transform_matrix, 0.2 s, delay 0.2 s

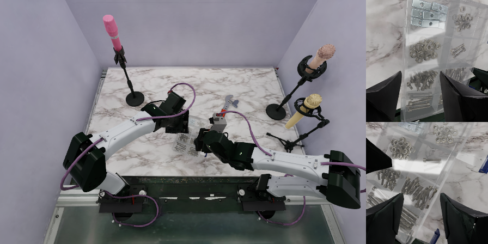R 205 -42 123, 75 35 -56, 18 -92 -34, 50. L 254 43 127, 38 -37 -85, -18 -93 32, 53. Camera -118 45 840, 50 -1 -86, -1 -100 1
right matrix: 0.637 0.178 0.750 0.205 -0.159 -0.922 0.354 -0.042 0.754 -0.345 -0.559 0.123; gripper: 0.050
left matrix: 0.907 -0.185 0.379 0.254 -0.034 -0.928 -0.371 0.043 0.420 0.323 -0.848 0.127; gripper: 0.053

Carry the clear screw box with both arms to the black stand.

right matrix: 0.662 0.251 0.707 0.227 -0.140 -0.884 0.445 -0.001 0.736 -0.394 -0.550 0.126; gripper: 0.049
left matrix: 0.923 -0.203 0.326 0.255 -0.054 -0.908 -0.415 0.058 0.380 0.366 -0.849 0.108; gripper: 0.052
